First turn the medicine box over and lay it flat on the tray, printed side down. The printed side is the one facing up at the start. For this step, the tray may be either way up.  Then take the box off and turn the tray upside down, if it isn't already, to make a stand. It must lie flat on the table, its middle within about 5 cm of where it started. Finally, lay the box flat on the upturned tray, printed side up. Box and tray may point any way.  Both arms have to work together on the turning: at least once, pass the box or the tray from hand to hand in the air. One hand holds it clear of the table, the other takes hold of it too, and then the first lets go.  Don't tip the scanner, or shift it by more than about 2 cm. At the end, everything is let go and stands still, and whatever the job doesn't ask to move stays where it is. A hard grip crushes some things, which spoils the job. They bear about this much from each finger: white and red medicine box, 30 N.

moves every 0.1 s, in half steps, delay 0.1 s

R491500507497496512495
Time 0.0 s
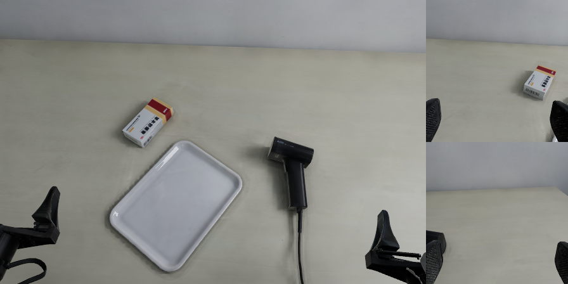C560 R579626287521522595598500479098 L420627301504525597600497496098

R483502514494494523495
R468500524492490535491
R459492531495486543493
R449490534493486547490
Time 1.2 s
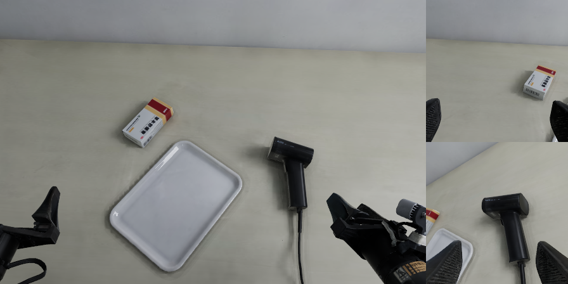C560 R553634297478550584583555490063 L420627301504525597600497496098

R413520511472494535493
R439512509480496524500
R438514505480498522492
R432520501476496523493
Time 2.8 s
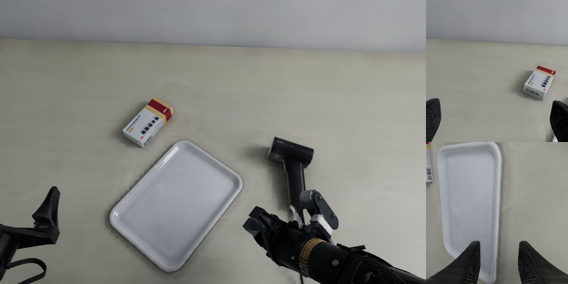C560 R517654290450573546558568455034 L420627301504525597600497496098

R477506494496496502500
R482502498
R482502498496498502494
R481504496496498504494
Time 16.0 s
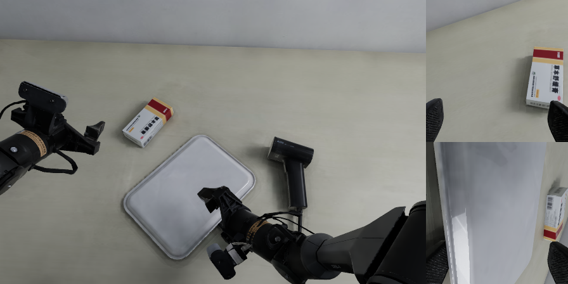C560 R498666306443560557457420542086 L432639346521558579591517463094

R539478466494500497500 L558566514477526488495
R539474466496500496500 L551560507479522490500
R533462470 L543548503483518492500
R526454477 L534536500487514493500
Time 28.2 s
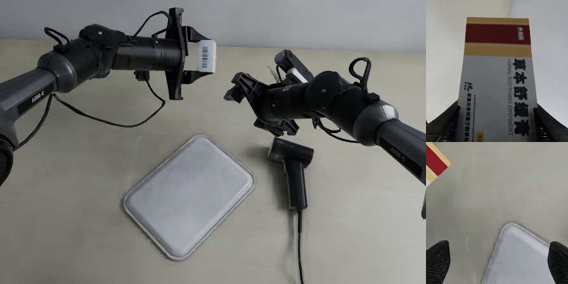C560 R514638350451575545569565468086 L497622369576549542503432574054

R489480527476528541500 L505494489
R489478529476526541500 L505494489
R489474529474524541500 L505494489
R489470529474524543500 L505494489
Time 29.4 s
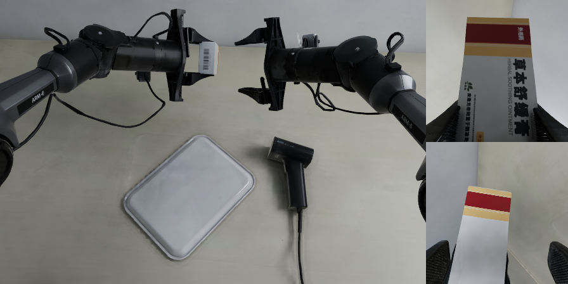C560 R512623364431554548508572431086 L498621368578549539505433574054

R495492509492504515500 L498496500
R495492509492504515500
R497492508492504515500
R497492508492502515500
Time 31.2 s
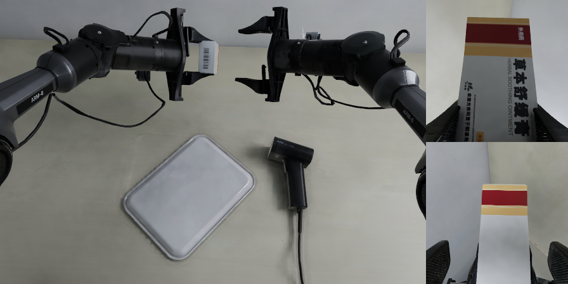C560 R512619367426547548495568427086 L498621368578549539505433574054

R500506498
R500506498
R500504498
R500504498
R500504498
R500504498
R500504498
R500504498
R500504498
R479518508498496502500
R458530521499494506500
R439538531501492508500
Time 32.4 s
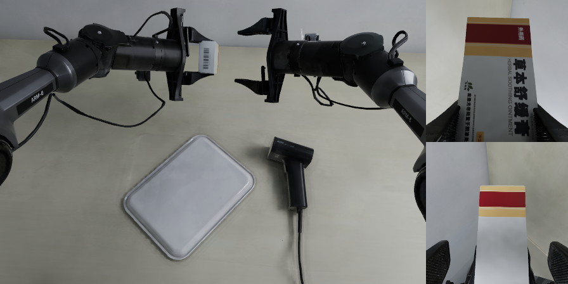C560 R511621367426547547495567426086 L498621368578549539505433574054

R425536534503492508500
R440518526505494506500
R454510525
R463504528
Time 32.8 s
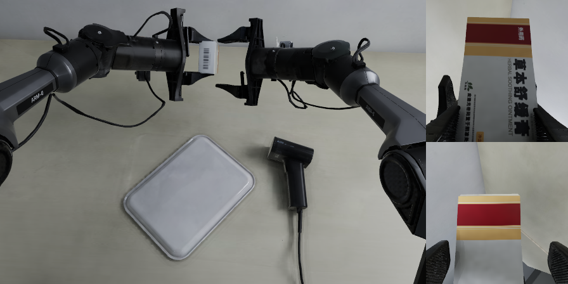C560 R501629371422545543496565424086 L498621368578549539505433574054

R469502527
R470502521
R481496514502502502495
R489492509502502502495
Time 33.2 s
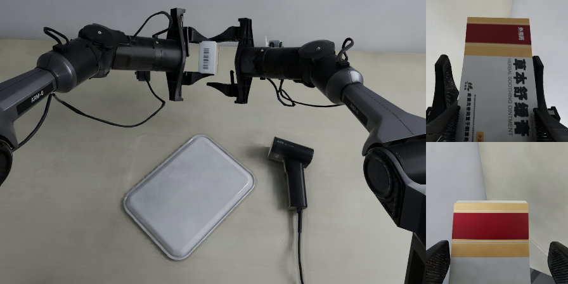C560 R497631374421544543496566425085 L498621368578549539505433574054

R495490507502502502492
R495488507502504500492
R495488507502502500492
R495488507502502500492
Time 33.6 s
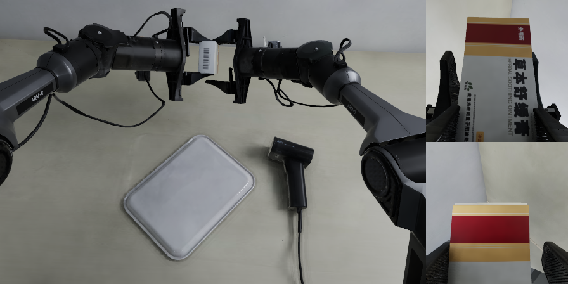C560 R497631374421544543496566425074 L498621368578549539505433574054

R494488505502502500492
R496492504502502500492
R496494502502502500492
R496494502502502500492
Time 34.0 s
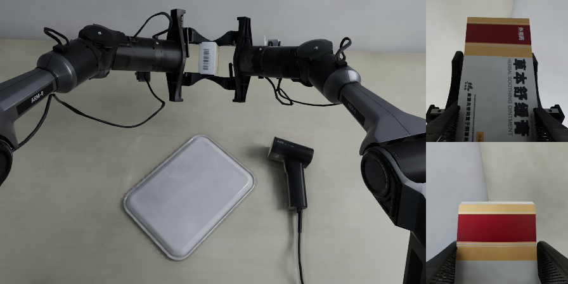C560 R497631375421544544495566425062 L498621368578549539505433574054

R496494502502500500492 L500496504
R496494502502500498492 L500496504
R496494502502500498495 L500496504
R496494502502500500495 L500496504
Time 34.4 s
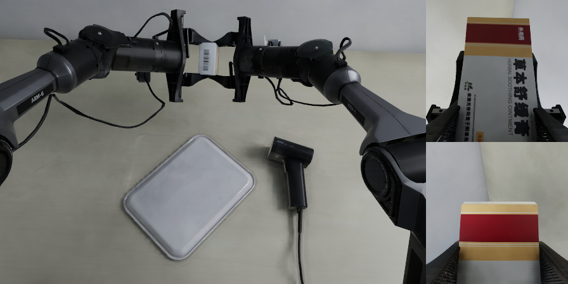C560 R497631375421544544495566425060 L498621367578549539505433574054

R494494503502500500506 L500496504
R494494503 L500496504
R496494502 L500496504502498500535
R496494502 L500496504500498500535
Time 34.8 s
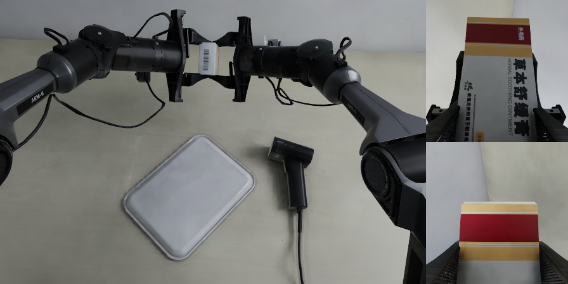C560 R497631375421544544495566425060 L498621368578549539505433574060

R494492501 L500500502500500500522
R496490500
R496490502 L500506498
R496490502 L500506498
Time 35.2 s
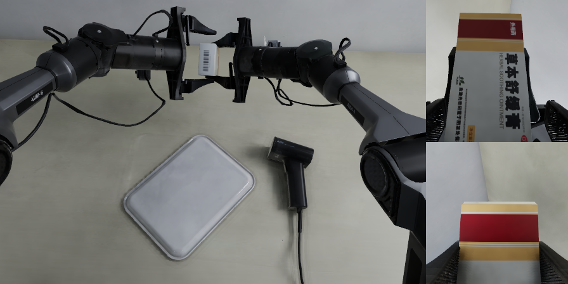C560 R497631375422544544495566425060 L498620368578548539505432574088

R496490500 L500506498
R500486496 L476492486
R505484491 L451478475
R505484491 L453482475
R498488480501496494500 L446488466501502506500
R491496471501492490500 L439490458505504510500
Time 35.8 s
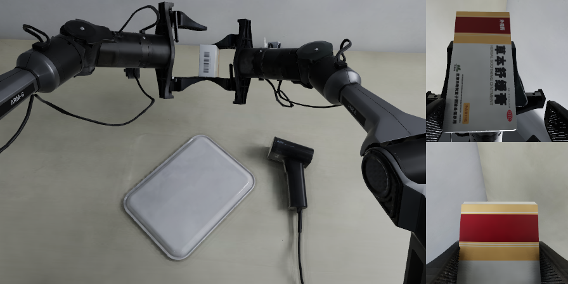C560 R497631374422545543495565424060 L493615366578547540504432573088

R486504463499488488500 L432488451505504513500
R472514449496484482500 L443498452510508519500
R459524436494478479500 L454512451513510525500
R455526432492478479500 L463522456515510527500
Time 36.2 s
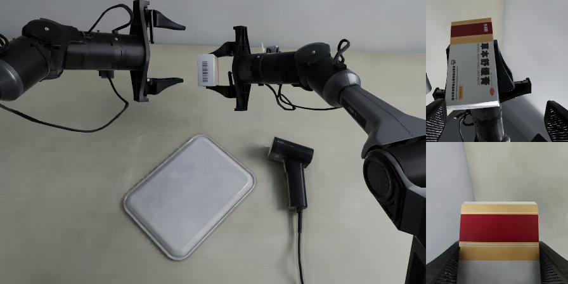C560 R496635369423551538504564423060 L483611360576549543509428568088

R456532430491476475500 L465526455515510529500
R460534430493478473500 L463528458517510530500
R467530437495480474500 L466526463517508528500
R471530435495480472500 L464528466519508530500
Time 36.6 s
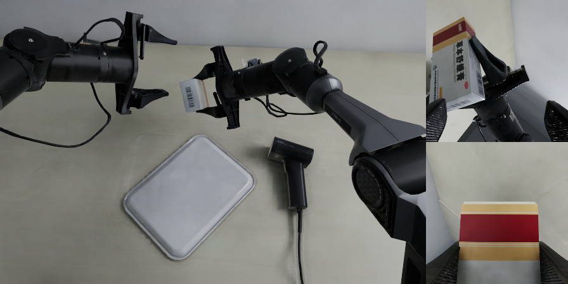C560 R489642358426563524523557421060 L478611352571555543523423560088

R475532432495478470500 L462528464519508530500
R482526442497482474500 L464526468517508526500
R485528437499482470500 L462528466517508530500
R489532435498480466500 L460530462520510532500
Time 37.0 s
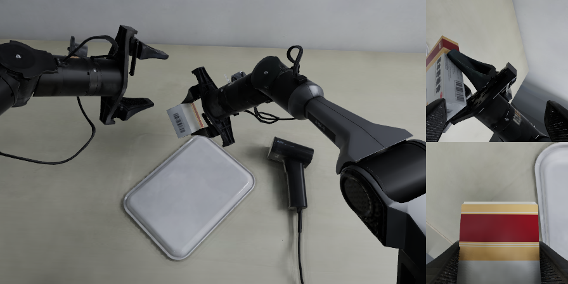C560 R485649348434574514540549423060 L473613347566559547536421549088

R491522451499484474500 L467528469517508526500
R496524448501484470500 L464528466517510528500
R498528444504482465500 L458530462522510534500
R506532441505480457500 L451532455524514540500
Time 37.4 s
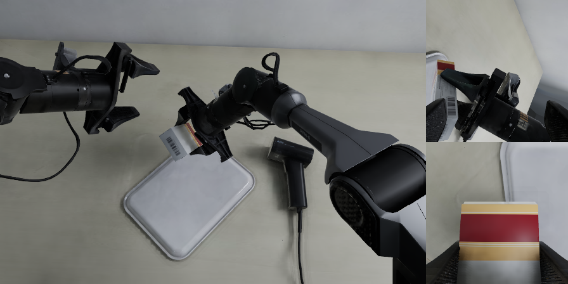C560 R484655338446584505555540427060 L467614341560562550549422538088

R508530439507478455500 L451534455527514541500
R512524446511480455500 L453534453524516540500
R517520454515480456500 L453534455524516540500
R518514464519482456500 L453534455525518542500
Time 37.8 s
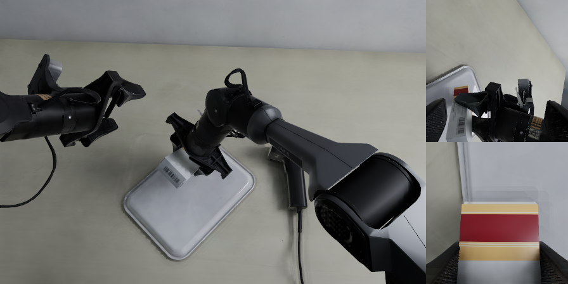C560 R485661328468595502572526436060 L460617334551565556567429522088

R519508472522482457500 L453534457527518541500
R520500480526484459500 L453536457525518542500
R522496482528484459500 L455536459525518542500
R519488490532484460500 L458534462522518540500
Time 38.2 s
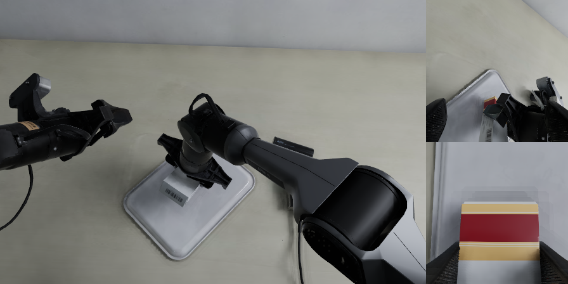C560 R487664323490599509584514447060 L453620327543566561581442505088

R514482497532484464500 L462532466520516536500
R506478503526490477500 L475526476515512525500
R503472506528490479500 L480524482510508519500
R501468506534488476500 L482522486508506517500
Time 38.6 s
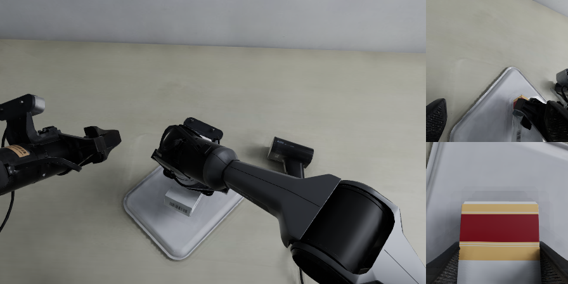C560 R489664321506597522590504456060 L448623322538566565589456492088

R499462508536486478500 L487518489505504513500
R493462509534486482500 L491516493503502508500
R491462509529488487500 L496514496
R493466511525492491500 L498514498
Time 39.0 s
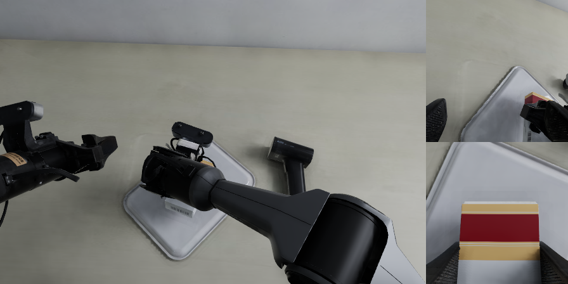C560 R489661321516592537593499463060 L446623321536565567591461489088

R493468509523492491500 L498514498
R491468509521492494500 L498514498
R491468507519494494500 L498514498
R492474505516496496500 L498514496
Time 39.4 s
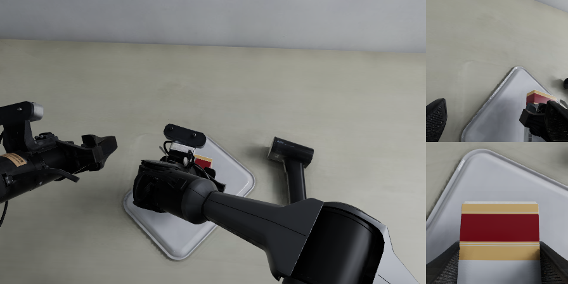C560 R488659322518587546594498467060 L446623321536565567591461489088

R494478505512498499500 L498514498
R496480504508498501500 L498514498
R498482504506498501500 L498514498
R496484504506498501500 L498514498
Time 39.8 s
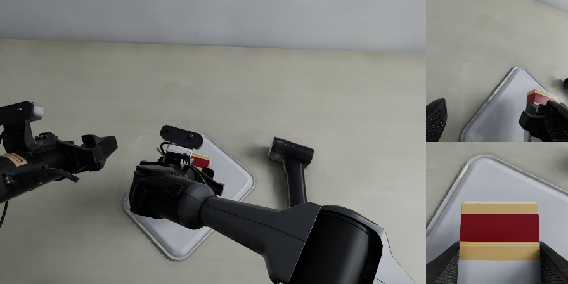C560 R488658322519585549595497468060 L446623321536565567591461488088

R496482504506498501500 L498514496
R496482504506498501500 L498514498
R494482505506498501500 L498514498
R496482504506498501500 L498514496
R496482504506498501500 L498514498
R496482504506498501500 L498514498
R496482504506498501500 L498514496
R494482505506498501500 L498514498
R494486505 L498514498
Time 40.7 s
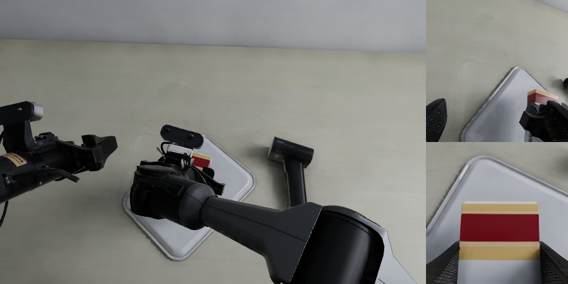C560 R488657322519585550595497468060 L446623321536565567591461488088

R496492502 L498514498
R498494502 L498514498
R498494502 L498514498
R498494502 L498514498
R498494502 L498514496
R498494502 L498514498
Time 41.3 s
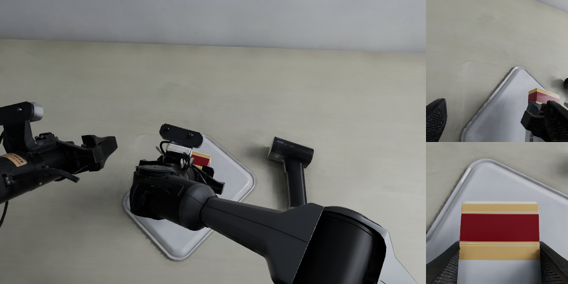C560 R488657322519584550595498469060 L446624321536565567592461489088

R498494500 L500510498
R498496500 L500508500
L500506500
L500506498
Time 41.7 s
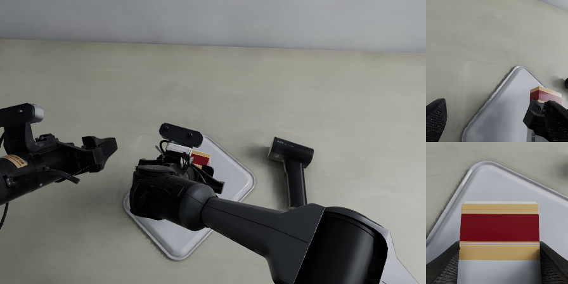C560 R488656322518584551595498469060 L446624320536565567592462489088

L500508498
L500508498
L500508498
L500506500
L500506500
L500506500
L500506500
R498520504500502502500 L500506500
R499538506502502502500 L500506500
R499558508 L500506500
R499578510502500502500 L500506500
R497574506 L500506500
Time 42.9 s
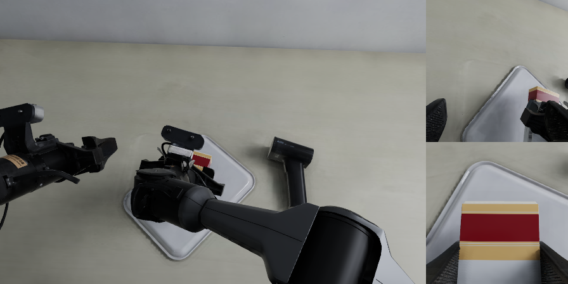C560 R488660323519583552594499467060 L446624320536565567592462489088

R496564504 L500504498
R498548502
R500540500
R500530500498498500529
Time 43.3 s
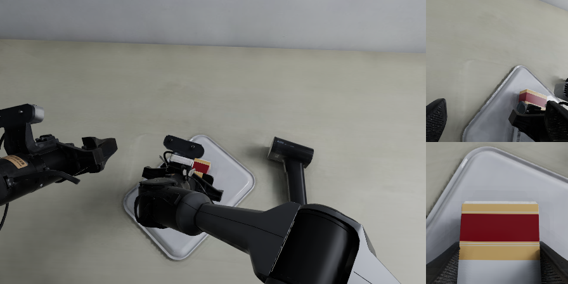C560 R488668324518583553594501467060 L446624320535565567592462489088

R500522500498498500529
R500518500498498500517
R500518498
R502518498
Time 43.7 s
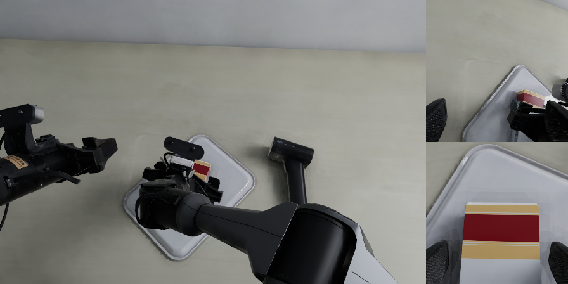C560 R487669324517583554595501467087 L446624320535565567592462489088

R502518498
R502518498
R498492482
R492466467
R495466470
R505448473496498504500
R518438478497496506500
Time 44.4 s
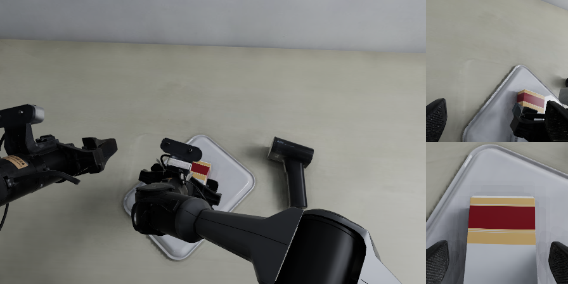C560 R486664321516582554595502468087 L446625320535565567592462489088

R524430481497494508500
R538432494497492510500 L512510499492504503500
R551436505498488514500 L522520496488508505500
R558442512498488516500 L530522495485510508500
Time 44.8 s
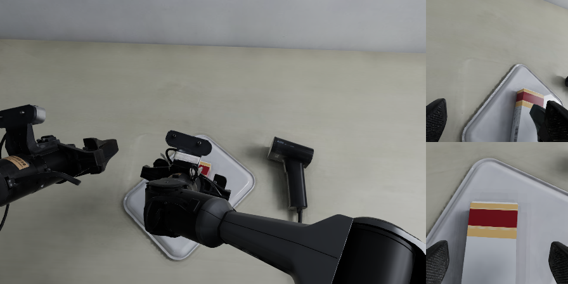C560 R490652319510583555596507472087 L447625320536567566592462488088

R560444512502486518500 L538526494483510510500
R559446508504484520500 L544530493481510512500
R559448506506484519500 L546534493481510514500
R561448502508484521500 L548536493482510518500
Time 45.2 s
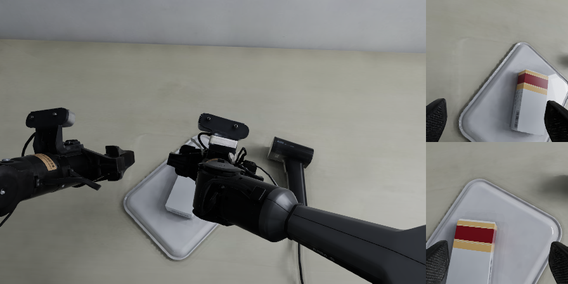C560 R501642320499582557596516479087 L453632318535576555594467486088

R562450497510484521500 L550536493484510520500
R562452493512484521500 L550536493486510522500
R559456488516484518500 L557538492490510523500
R555458484518486516500 L563540491495510527500
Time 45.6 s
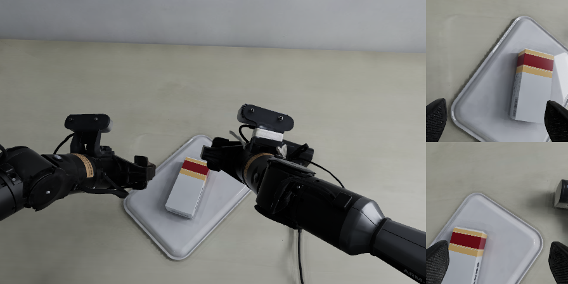C560 R513634320486578561596527487087 L461640316528585544596477482088

R547464485518488514500 L562536493499508524500
R537470490515490512500 L556530494502508522500
R525478493513490509500 L550522497506506517500
R515482494509492507500 L544516497507506513500
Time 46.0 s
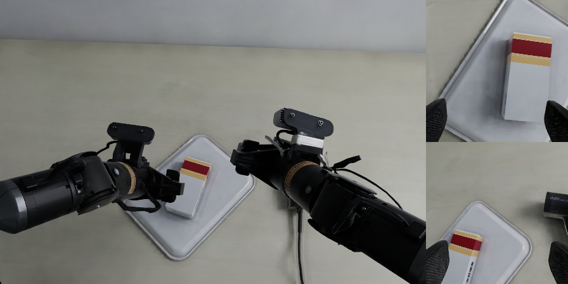C560 R522628318478571567594534495087 L471647314519589541597491475088

R510486495507494507500 L536512498507504509500
R504492496505496506500 L522504502505500506500
R504494498505496506500 L518500502504500504500
R504494498505496506500 L518500502504500504500
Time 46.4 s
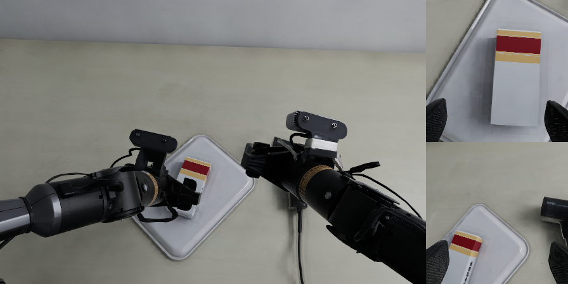C560 R524626316475568568593536498087 L477650313515589543596497472088

R504492500504496504500 L520500502504500504500
R502492498502498504500 L518500502504500504500
R500492500 L512498503
R500496500 L512498503504500504500
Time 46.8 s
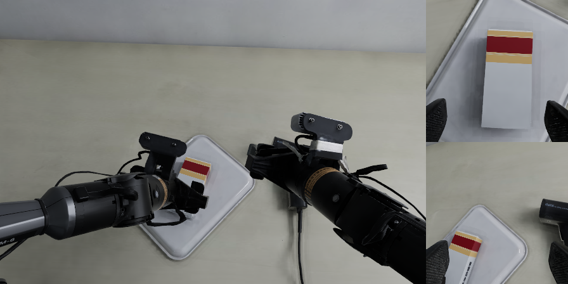C560 R525626316474567569593536500087 L480651312515588545596499470088

L514498502
L512496503504500502500
L508494503
R496498500 L505494506
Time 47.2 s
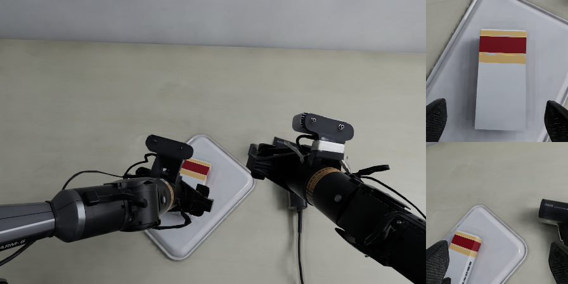C560 R525625316474567569593536500087 L482652312514588546595501469088

R496498500 L503492506
R496498500 L501492506
L501492506
L501492506
L501492506
L501492506
L500494504
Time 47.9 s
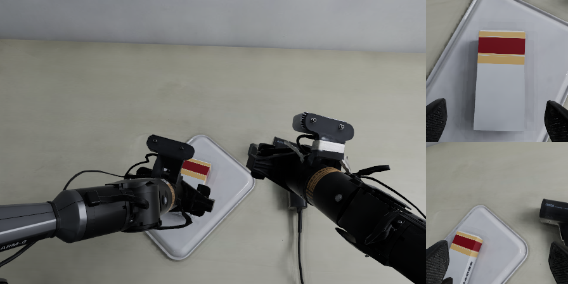C560 R525625316473567569593537500087 L482652312514588546595501469088

L500496502
hold
hold
L508522515
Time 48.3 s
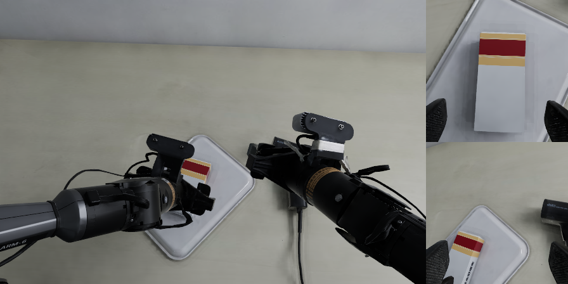C560 R525625316473567569593538501087 L482651312514588546595501470088

L517546528500504500500
L520560538
L522558538
L520548532
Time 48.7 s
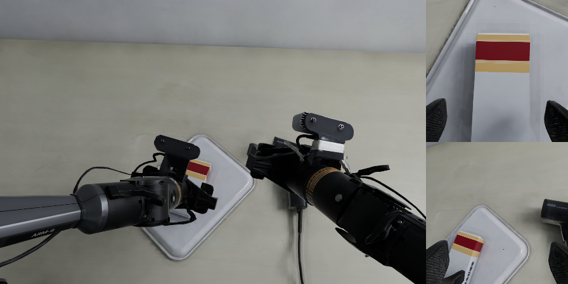C560 R525625316473567569593538500087 L483659316512588546595504468088

L517536526
L514528521
L512524517
L510520515
